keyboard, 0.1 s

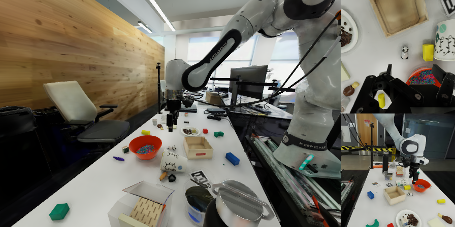R 19 286 554, 1 100 0, -30 0 -95, 88. Camera 428, 1 34 94, 100 -2 0

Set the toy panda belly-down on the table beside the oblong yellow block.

-
